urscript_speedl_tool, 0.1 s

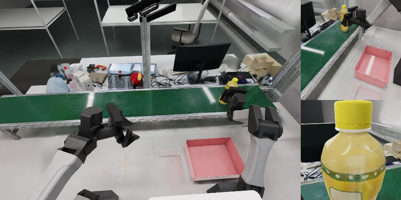R 533 734 703, 21 7 97, 98 0 -21, 54. L -80 558 316, 82 36 44, 48 -1 -88, 74. Camera 1013, -1 75 67, 100 1 0

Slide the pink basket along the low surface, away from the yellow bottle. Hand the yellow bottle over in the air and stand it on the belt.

speedl(in_tool([0.003, 0.000, -0.001, -0.02, 0.02, -0.01]), a=5) # right
rq_move(1) # right
speedl(in_tool([0.000, 0.000, 0.000, 0.00, 0.00, 0.00]), a=5) # left
rq_move(0) # left
